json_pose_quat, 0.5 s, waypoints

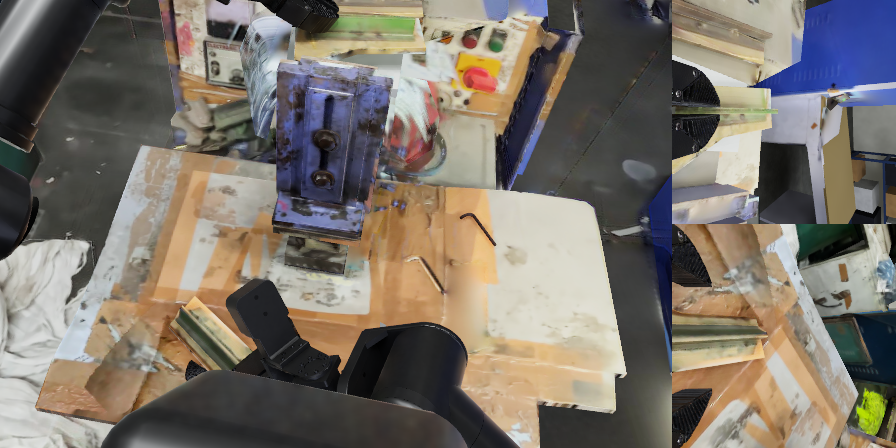R 371 137 48, 47 61 -64, 79 -61 0, 89. L 653 69 369, 16 -84 -53, -98 -18 -2, 6. Camera -6 -10 841, 60 3 -80, 15 -99 7
{"right": {"position": [0.371, 0.137, 0.048], "rotation": [0.188, -0.814, -0.398, -0.380], "gripper": 0.089}, "left": {"position": [0.653, 0.069, 0.369], "rotation": [0.306, 0.666, -0.565, 0.379], "gripper": 0.006}}

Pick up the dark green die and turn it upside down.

{"right": {"position": [0.371, 0.135, 0.045], "rotation": [0.186, -0.815, -0.398, -0.379]}, "left": {"position": [0.654, 0.069, 0.341], "rotation": [0.309, 0.672, -0.559, 0.374], "gripper": 0.000}}
